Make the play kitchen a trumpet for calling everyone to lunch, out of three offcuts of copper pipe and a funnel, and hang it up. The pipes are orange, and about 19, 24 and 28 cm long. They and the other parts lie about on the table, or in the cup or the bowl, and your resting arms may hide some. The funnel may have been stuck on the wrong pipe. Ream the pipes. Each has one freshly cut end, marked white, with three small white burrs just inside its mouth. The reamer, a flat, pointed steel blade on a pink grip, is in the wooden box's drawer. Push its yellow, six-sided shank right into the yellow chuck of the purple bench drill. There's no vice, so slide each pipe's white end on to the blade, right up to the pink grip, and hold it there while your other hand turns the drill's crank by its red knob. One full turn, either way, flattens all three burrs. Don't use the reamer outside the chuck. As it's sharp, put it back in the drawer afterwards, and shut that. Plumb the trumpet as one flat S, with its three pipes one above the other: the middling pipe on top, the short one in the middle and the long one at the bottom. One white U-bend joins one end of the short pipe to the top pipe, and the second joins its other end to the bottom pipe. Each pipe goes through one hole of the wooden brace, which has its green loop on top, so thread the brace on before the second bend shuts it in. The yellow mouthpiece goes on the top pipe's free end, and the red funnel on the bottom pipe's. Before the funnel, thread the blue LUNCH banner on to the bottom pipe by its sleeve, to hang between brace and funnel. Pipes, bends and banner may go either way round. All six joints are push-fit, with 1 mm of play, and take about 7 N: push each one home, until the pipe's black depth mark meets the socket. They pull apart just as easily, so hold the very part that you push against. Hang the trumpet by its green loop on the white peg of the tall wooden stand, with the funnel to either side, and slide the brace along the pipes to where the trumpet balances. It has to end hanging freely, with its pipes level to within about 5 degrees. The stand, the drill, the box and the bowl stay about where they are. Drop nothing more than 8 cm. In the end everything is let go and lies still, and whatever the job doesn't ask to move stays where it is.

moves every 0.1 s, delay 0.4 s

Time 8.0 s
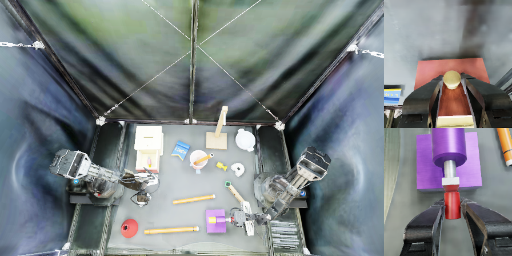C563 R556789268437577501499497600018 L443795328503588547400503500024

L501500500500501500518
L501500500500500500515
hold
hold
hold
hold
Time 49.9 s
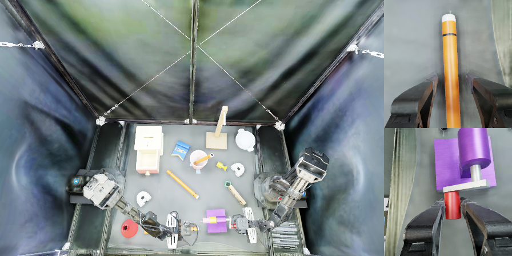C563 R556785260437578501499498600017 L495804255545589507507504400040

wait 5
L500500500500500500460
L500500499500500500460
L500500499500500500474
L500500500500500500481
L500500499500500500481
L500500500500500500481
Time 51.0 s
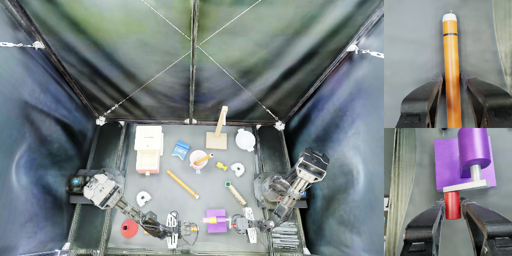C563 R556785260437578501499498600017 L495804256545589507507504400020

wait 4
L500489500
L500477500
L495464511
L493452522
L485448535498500497490
L477451543498500498490
L480450524498501498490
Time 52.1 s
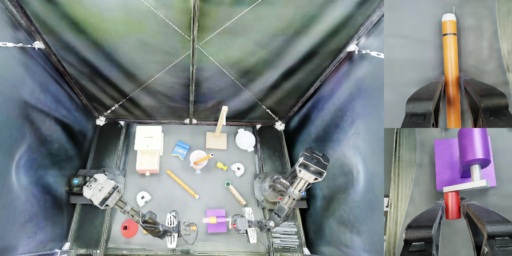C563 R556785260437578501499498600017 L494801257543590508507506400020

L485447502
L497469487
L509488480498502498490
L514502484498502498490
L514509491
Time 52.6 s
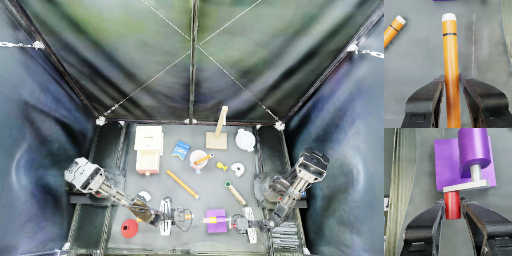C563 R556785260437578501499498600017 L486781270544590507507504400020

L511505494
L507500496
L506496497
L505495498
L506495497
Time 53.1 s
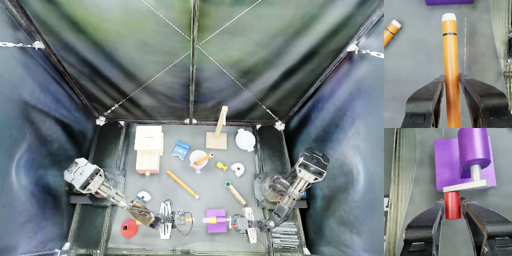C563 R556785260437578501499498600017 L489782265544590505505503400020

L506495498
L504497499
L502498500
hold
hold
hold
